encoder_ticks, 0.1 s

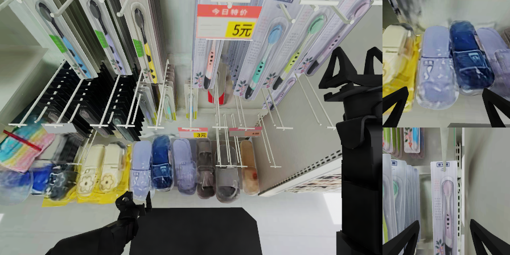R joints 6 15 -12 -121 -19 2 7, 517 -307 837, 94 -1 34, -1 -100 0, 68. L joints 8 -6 14 1 -14 -6 50, 353 266 222, 85 0 -53, 0 -100 0, 99. Torso joints 107. Base. Camera 220 24 1056, 50 -1 -86, -1 -100 0
2116,2219,1906,668,1831,2069,2132,68,2137,1980,2208,2055,1892,1980,2612,99,107,0,0,2048

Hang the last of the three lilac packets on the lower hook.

2104,2219,1911,680,1834,2069,2132,69,2137,1980,2208,2055,1892,1980,2612,99,107,0,0,2048
